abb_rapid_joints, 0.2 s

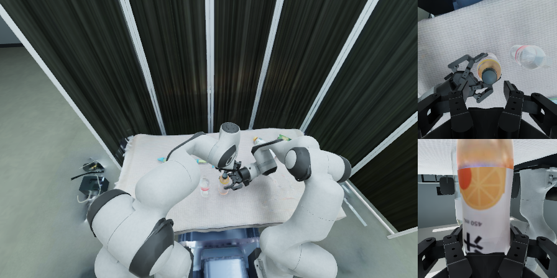R joints -24 36 23 -128 58 93 -22, 373 -12 138, -41 91 0, -91 -41 0, 56. L joints -25 -14 -11 -136 -3 123 112, 375 -22 274, 0 -1 -100, 18 98 0, 52. Camera -109 43 1116, 64 3 -77, 2 -100 -2
T_ROB_R: MoveAbsJ [-24.0,36.3,23.5,-127.6,58.4,92.6,-22.3], vmax, fine, tool0;
T_ROB_R: g_MoveTo 56.4;
T_ROB_L: MoveAbsJ [-24.7,-13.6,-10.7,-136.1,-3.2,122.8,112.1], vmax, fine, tool0;
T_ROB_L: g_MoveTo 52.3;

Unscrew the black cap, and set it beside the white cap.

T_ROB_R: MoveAbsJ [-23.9,37.1,23.4,-127.3,58.2,93.0,-22.5], vmax, fine, tool0;
T_ROB_R: g_MoveTo 17.3;
T_ROB_L: MoveAbsJ [-24.6,-13.0,-10.7,-137.3,-3.0,124.8,112.2], vmax, fine, tool0;
T_ROB_L: g_MoveTo 52.1;
